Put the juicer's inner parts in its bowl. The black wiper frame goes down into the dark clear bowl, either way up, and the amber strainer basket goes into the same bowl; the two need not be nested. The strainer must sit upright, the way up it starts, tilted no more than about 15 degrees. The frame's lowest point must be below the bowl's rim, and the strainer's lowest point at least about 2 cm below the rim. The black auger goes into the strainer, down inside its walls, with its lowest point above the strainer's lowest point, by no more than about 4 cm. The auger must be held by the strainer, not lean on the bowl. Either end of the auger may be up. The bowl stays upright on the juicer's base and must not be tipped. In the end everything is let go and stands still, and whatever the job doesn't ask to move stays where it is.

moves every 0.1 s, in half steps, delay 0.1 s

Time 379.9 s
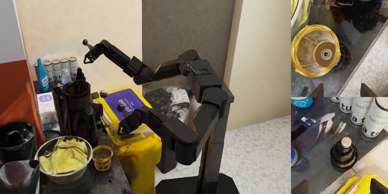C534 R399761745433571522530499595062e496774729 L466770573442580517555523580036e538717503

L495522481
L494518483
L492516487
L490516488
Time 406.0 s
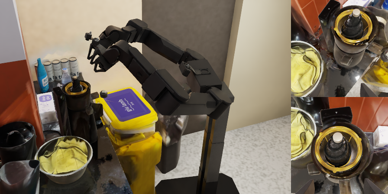C534 R427698626435571473460499592049e489683705 L442688588439572533548500588035e528681526

hold
hold
hold
hold
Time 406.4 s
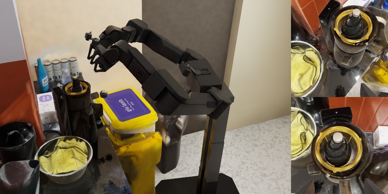C534 R427698626435571473460499592049e489683705 L442688588439572533548500588035e528681526

hold
hold
hold
hold
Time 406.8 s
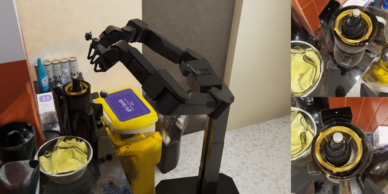C534 R427698626435571473460499592049e489683705 L442688588439572533548500588035e528681526

done
